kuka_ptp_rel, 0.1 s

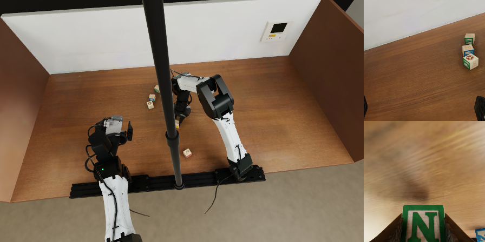R joints 29 132 100 -72 -25 55, 293 1 29, -43 25 -87, -48 -88 -1, 30. L joints 14 9 7 -13 16 21, 238 263 173, 97 -3 -25, -10 -96 -27, 100. Camera -196 8 865, 51 -3 -86, -9 -100 -1

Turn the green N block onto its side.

R: PTP_REL {A1 0.02, A2 -0.01, A3 -0.04, A4 0.07, A5 0.00, A6 0.01}
R: GRIP(18.8)
L: PTP_REL {A1 4.16, A2 3.77, A3 2.85, A4 -2.01, A5 3.23, A6 -0.42}
